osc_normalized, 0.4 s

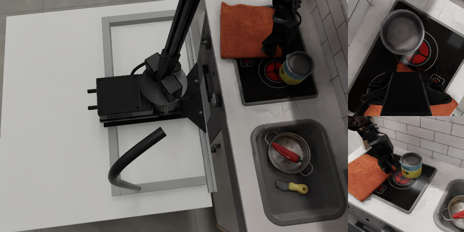R 286 86 83, 17 -27 -95, -87 -49 -1, 35. Camera -6 -230 695, 3 27 -96, 99 -12 0

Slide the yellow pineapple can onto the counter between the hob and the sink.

[0.008, 0.011, -0.006, 0.024, -0.007, -0.023, -0.28]
